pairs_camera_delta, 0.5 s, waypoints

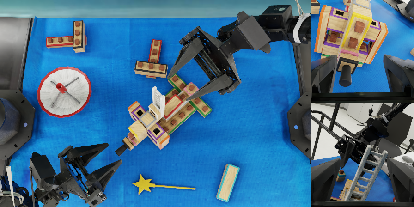R 58 -39 563, -72 64 -26, -63 -77 -11, 55. L -110 122 659, 78 -55 29, 61 57 -55, 55. Camera 791, -2 -30 -95

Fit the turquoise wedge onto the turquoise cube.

R: position x=+41 y=+16 z=-99 rotation rx=+9.2 ry=-10.6 rz=-0.3 grip=+1 | L: position x=-11 y=+5 z=+7 rotation rx=-19.8 ry=+5.9 rz=-0.6 grip=+1
